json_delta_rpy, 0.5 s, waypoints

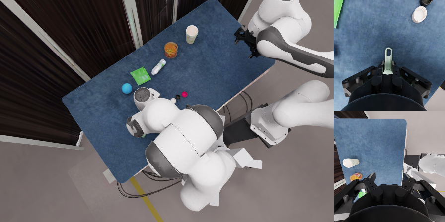R 336 -251 316, 1 0 -100, -100 -2 -1, 85. L 427 255 20, 0 0 -100, -94 -34 0, 20. Camera 157 336 1144, 18 -15 -97, -60 -80 1

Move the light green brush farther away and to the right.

{"left": {"position": {"x": 31.3, "y": -20.1, "z": 31.2}, "rotation": {"roll": -0.1, "pitch": -0.1, "yaw": -1.0}, "grip": 0.00}}
